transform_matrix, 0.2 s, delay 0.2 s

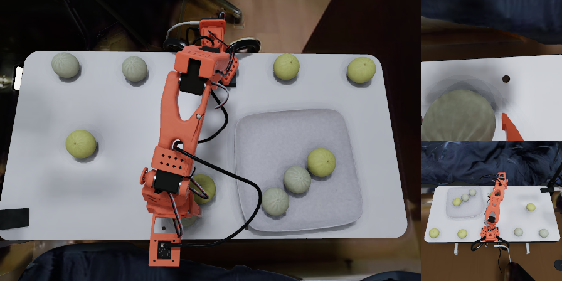R 288 -74 27, 29 -8 -95, -9 -99 5, 53. Camera 269 -19 531, -23 3 -97, 2 100 2
matrix: 0.954 -0.086 0.287 0.288 -0.066 -0.995 -0.077 -0.074 0.292 0.055 -0.955 0.027; gripper: 0.053

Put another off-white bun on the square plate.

matrix: 0.957 -0.076 0.280 0.289 -0.058 -0.996 -0.073 -0.071 0.284 0.053 -0.957 0.033; gripper: 0.046
